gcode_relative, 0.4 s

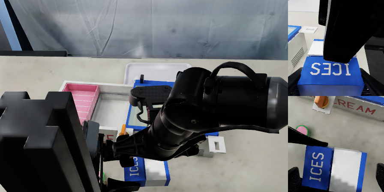R 142 -53 173, 29 21 -93, 30 -95 -12, 93. L 136 -14 126, 13 -95 -28, -99 -13 -3, 63. Camera -157 -48 592, 75 2 -66, 3 -100 0

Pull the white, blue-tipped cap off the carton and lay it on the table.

T1 G91 G1 X-0.2 Y-3.0 Z-1.1 A-3.6 B0.0 C15.0 S86.5
T2 G91 G1 X-0.3 Y0.4 Z-0.5 A0.5 B0.0 C0.0 S22.8
